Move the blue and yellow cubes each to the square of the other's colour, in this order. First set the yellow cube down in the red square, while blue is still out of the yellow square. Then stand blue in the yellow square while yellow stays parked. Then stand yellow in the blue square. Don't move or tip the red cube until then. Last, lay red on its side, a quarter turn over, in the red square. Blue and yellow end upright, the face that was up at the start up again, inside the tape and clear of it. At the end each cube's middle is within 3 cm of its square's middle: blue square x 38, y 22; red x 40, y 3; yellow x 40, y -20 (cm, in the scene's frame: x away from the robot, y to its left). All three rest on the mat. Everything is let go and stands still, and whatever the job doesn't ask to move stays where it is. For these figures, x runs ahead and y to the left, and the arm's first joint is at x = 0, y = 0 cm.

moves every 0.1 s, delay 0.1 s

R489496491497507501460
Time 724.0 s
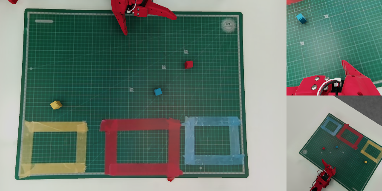C587 R496597292496589454404509525114

R479492482493514502460
R473492478492515504460
R472493477492512505460
R477495481493509504460
R476496481493507505472
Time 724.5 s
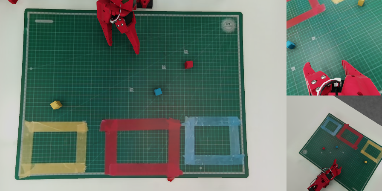C587 R484595282481581445411509545046

R473497478493507506488
R471497477493507506500
R481497485495504504500
R481498485496503505500
R475499479494503507500
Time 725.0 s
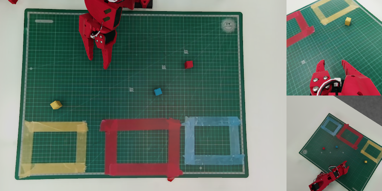C587 R473594272468573439416508553034

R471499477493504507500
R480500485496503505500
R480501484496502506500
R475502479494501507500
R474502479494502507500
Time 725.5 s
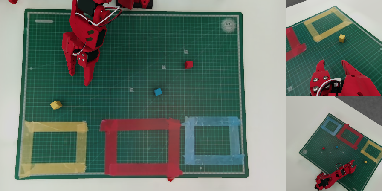C587 R461595262458562434418505557034

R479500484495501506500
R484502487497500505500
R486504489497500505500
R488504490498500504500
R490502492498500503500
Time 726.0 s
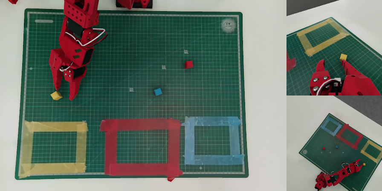C587 R453597255453555431419503558034

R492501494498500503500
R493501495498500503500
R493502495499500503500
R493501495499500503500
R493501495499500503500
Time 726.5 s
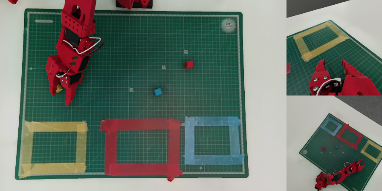C587 R450598252451552430419502558034

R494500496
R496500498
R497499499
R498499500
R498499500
